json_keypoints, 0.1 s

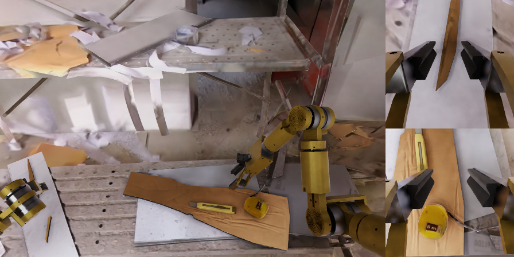R 516 -135 134, 16 35 -92, 97 -23 8, 49. L 534 636 39, 46 39 -80, 62 -78 -2, 37. Camera -43 3 935, 72 0 -69, -1 -100 -2
{"right": {"points": [497.2, -177.2, 244.5, 483.0, -127.4, 131.0, 549.5, -143.0, 136.5]}, "left": {"points": [478.5, 589.6, 134.5, 551.8, 613.9, 38.3, 516.5, 658.1, 39.3]}}

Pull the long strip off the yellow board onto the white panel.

{"right": {"points": [496.9, -177.2, 244.4, 482.3, -127.2, 130.8, 550.1, -143.2, 136.6]}, "left": {"points": [478.7, 589.6, 135.4, 552.4, 613.5, 39.4, 516.5, 658.5, 40.3]}}
